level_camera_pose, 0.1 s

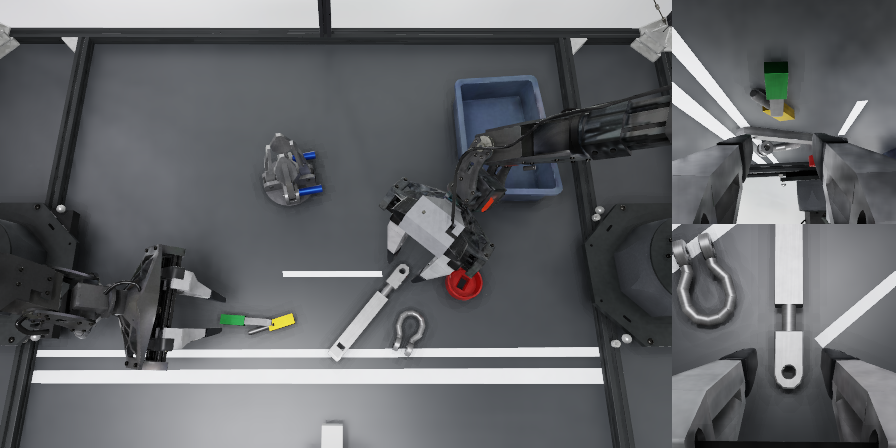R 90 656 136, -42 77 -48, -76 -1 64, 36. L -172 653 69, 73 68 -3, 7 -3 100, 34. Camera 704, -1 96 29, 100 1 0
R523664284458577452424499564036 L457663267573568497507497600034

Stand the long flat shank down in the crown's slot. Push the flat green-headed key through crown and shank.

L457664267573569497506497600034
